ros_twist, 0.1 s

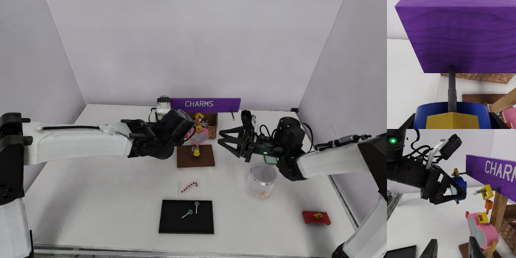R 319 -103 224, 23 97 -1, 97 -23 -1, 30. L 374 79 212, 89 9 -44, 9 -100 -2, 68. Camera -163 -11 691, 75 0 -67, 2 -100 2

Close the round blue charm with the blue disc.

right_twist: {linear: {x: 0.000, y: 0.000, z: 0.000}, angular: {x: 0.00, y: 0.00, z: 0.00}}
right_gripper: {position: 0.029}
left_twist: {linear: {x: 0.018, y: 0.003, z: -0.003}, angular: {x: 0.00, y: 0.00, z: 0.00}}
left_gripper: {position: 0.055}
